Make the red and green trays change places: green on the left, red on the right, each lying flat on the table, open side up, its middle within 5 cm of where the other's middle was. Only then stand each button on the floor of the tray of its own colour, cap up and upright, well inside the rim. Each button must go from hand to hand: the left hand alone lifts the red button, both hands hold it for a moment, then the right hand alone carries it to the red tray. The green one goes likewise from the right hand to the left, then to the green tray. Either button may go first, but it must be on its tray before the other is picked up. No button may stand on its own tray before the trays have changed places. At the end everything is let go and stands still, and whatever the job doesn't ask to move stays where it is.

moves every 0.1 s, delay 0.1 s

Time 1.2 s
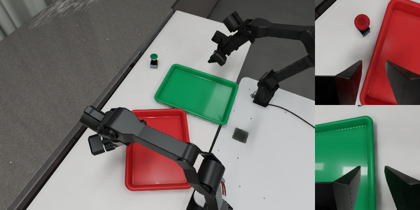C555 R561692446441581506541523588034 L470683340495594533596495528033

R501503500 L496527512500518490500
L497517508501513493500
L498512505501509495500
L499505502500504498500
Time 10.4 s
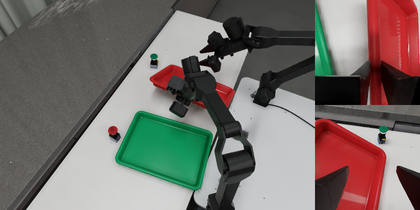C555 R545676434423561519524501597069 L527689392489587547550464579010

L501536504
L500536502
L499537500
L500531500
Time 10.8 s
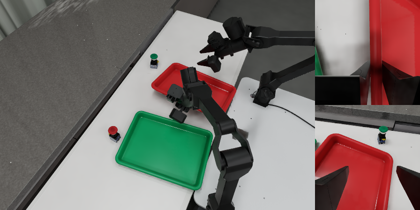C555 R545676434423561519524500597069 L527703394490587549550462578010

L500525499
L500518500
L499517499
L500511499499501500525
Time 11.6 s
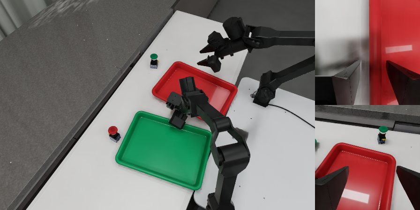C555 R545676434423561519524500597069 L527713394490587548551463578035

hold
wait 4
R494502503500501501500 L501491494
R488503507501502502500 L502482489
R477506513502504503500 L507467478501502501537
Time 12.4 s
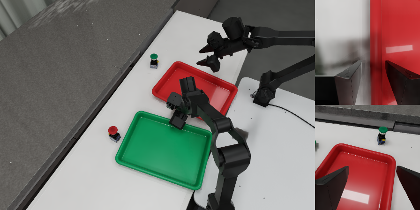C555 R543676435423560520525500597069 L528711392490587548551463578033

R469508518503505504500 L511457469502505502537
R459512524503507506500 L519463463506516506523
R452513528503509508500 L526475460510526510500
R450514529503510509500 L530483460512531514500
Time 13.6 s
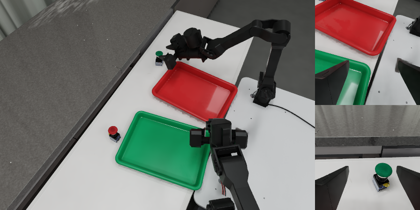C555 R506688456420542543547500588069 L557684352516559580599491487071

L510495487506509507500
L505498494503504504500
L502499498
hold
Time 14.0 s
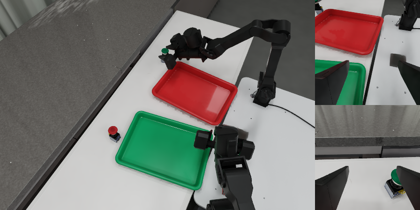C555 R506688456420542543547500588069 L561683347520554582597501475071

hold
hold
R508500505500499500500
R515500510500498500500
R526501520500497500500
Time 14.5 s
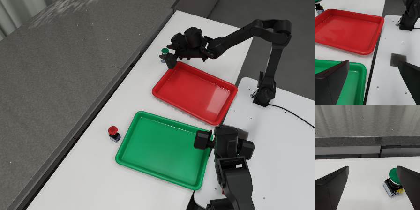C555 R508688458420542543547500588069 L560683347520554582597501476071

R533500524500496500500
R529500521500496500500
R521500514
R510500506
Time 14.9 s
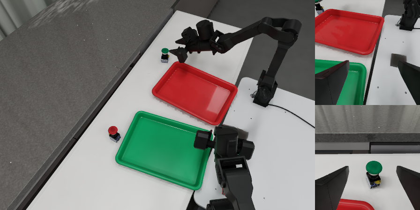C555 R518687466418542539543501590069 L560683347520554582597501476071

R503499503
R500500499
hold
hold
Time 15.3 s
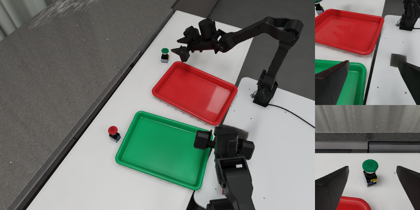C555 R520687467417541538542501591069 L560683347520554582597501476071

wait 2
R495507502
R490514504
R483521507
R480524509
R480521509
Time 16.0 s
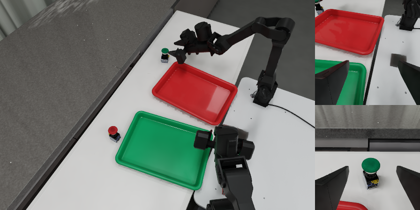C555 R516694469418542538542501591069 L560683347520554582597501476071

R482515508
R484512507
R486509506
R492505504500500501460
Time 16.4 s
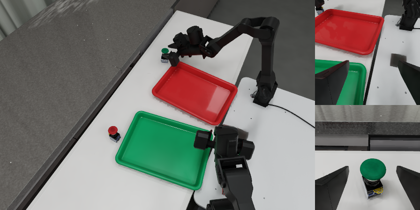C555 R509700472418542538542500591069 L560683347520554582597501476071

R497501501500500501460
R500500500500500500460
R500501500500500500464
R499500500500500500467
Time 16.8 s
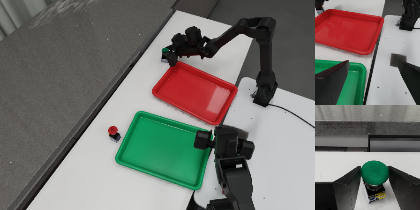C555 R507701473417541538542501591033 L560683347520554582597501476071

R500501500500500500467
R500501500500500500467
hold
R502492499
R502482499500499500490
R506466494500497500490
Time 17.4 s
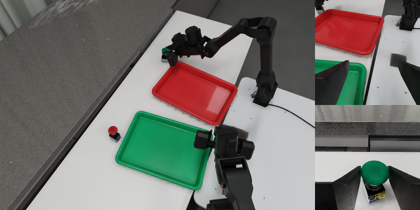C555 R508700472417542538542501591033 L560683347520554582597501476071

R509455489501497500490
R516456469501493500490
R522465452500490500490
R526479440500487500490
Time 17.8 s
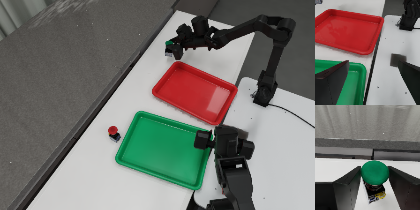C555 R513684465415542533536501593033 L560683347520554582597501476071

R526488436500486500490
R527494435500485500490
R527492435500484501490
R527493435501482501490
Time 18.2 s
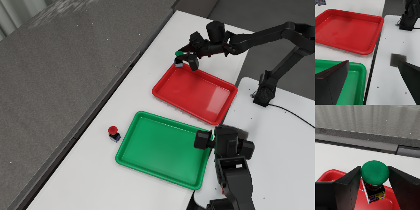C555 R524678439410542515517501598033 L560683347520554582597501476071

R527493435501482500490
R528495435500480500490
R529495435500479501490
R529497435500477501490
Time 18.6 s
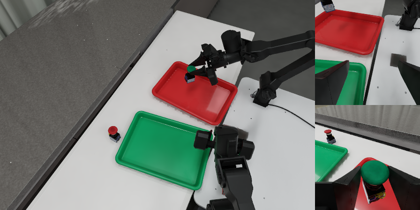C555 R535676413409541491491501600033 L560683347520554582597501476071

R529498434500476500490
R530499435500475500490
R530498435500474501490
R529499438500474501490
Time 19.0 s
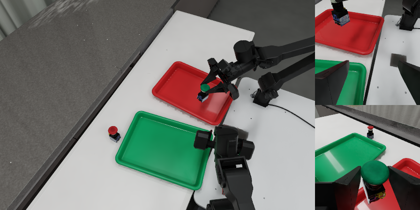C555 R547675387417541461458501591033 L560683347520554582597501476071

R528499441500475501490
R523499451500479500490
R519499460500482500490
R512498474500488501490
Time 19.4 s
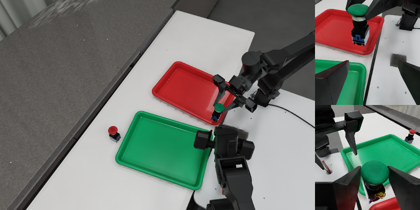C555 R558676365434541437431501573033 L560683347520554582597501476071

R509499481500492501490
R503498491500496501490
R501498497
R499498501
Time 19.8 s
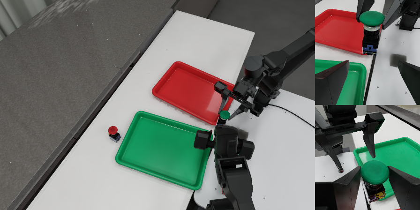C555 R561675359441541431424501565033 L560683347520554582597501476071

hold
hold
L500502507500501500500
L502504514499502500500
L503506523498504500500
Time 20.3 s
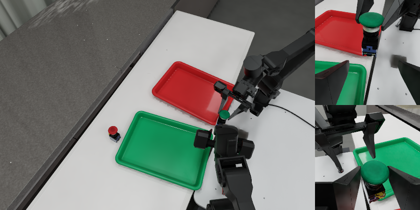C555 R561675359441541431424501565033 L561682349520553582597501475071

L504508529497505501500
L505506527498504501500
L506505523499504500500
L505504518499503500500
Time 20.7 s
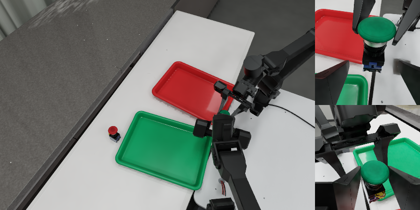C555 R561675359441540431424501565033 L562686359525557578595501469071

L506503515499503500500
L504502508499502501460
L500501502499500500460
L499500500500500500460
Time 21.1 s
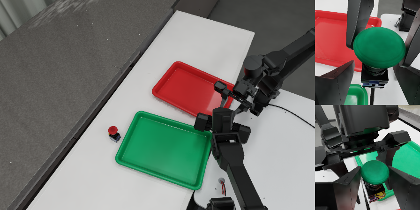C555 R561675359441540430424501565033 L564687364528558577594500466044

L500500500500500500467
L500500500500500500474
L501500500500500500475
L501501500500500500475
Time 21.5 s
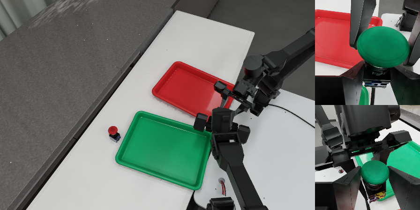C555 R561675358441540430424501565033 L563687364527558577594501466026

L500500500500500500475
hold
hold
R500501500500500499514
hold
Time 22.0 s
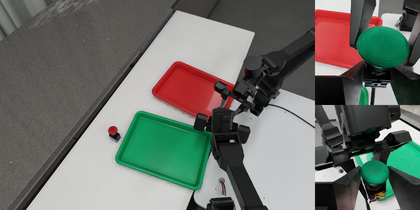C555 R561675358441540430424500565033 L564687364527558577594501466026

hold
R501500499500500500485
R500500500500500500523
R500501501500501500533
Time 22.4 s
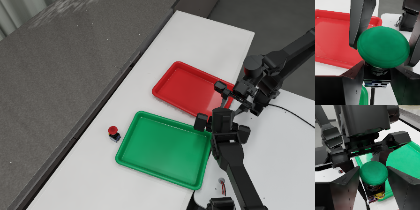C555 R561675359441540430424500565042 L564687364527558577594500466026

R500501500500500500522
hold
hold
hold
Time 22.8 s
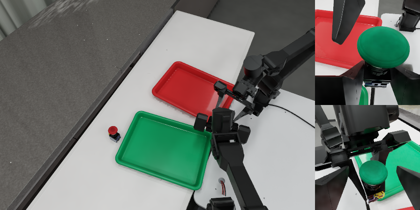C555 R561675359441540431424501565069 L564687364527558577594500466026

hold
R507500507501501499500 L495501495500498500490
R515500513503502497500 L490501490500496500490
R524508522506503495500 L478503486500490500490
R529514528507504494500 L468504485500486500490
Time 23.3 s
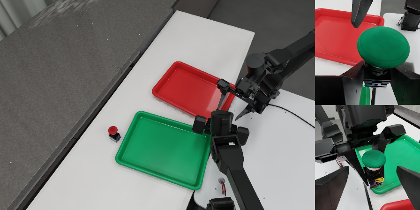C555 R565675362440544433425501567069 L561687361524558578595500470026

R521520521506504494500 L454507485499480500490
R512522511504502495500 L445509485499476500490
R504513503 L438511484500473500490
R501504502 L434511483500472500490
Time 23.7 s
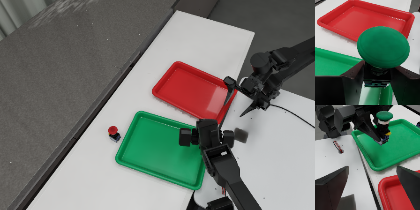C555 R572682369441552439428501570069 L542690355501558581600501499026

L436510483500473500490
L439509484500475500490
L452514489500481500490
L461519493500485500490
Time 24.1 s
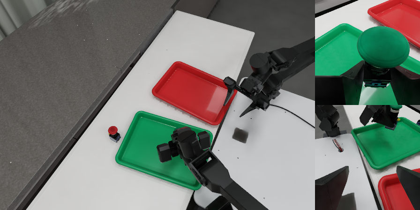C555 R572683370441553439428501570069 L517694349472558576594501534026

L477528500500492499490
L488534505500496499490
L495529505
L498522503
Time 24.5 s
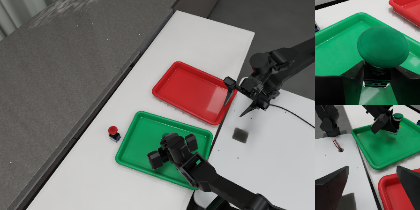C555 R572683370441553439428501570069 L509705349465558573590500544026

L499515502
L500513501
L500507500500500500540
L500503499500500500540
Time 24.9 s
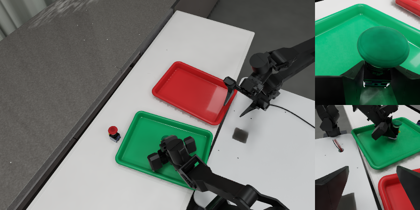C555 R572683370441553438428501570069 L508710349464558573590500544028

L499501500500500500540
L500501500499500500520
hold
hold
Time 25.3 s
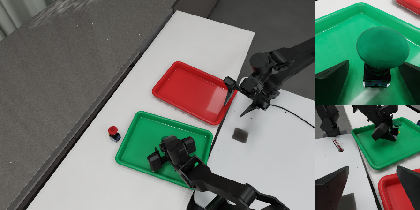C555 R572683370441553438428501569069 L508711349464559573590500544071

hold
hold
L501492498
L502484497501500501500
L502466494502499502500
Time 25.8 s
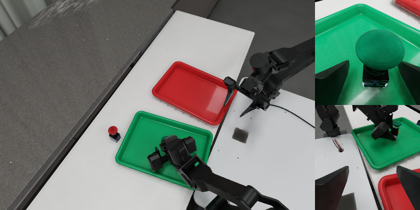C555 R572683369441553438428501569069 L509709349464558573590500544071

L503454492503498502500
L505443490503497501500
L505437490503497502500
L491442492504494503500
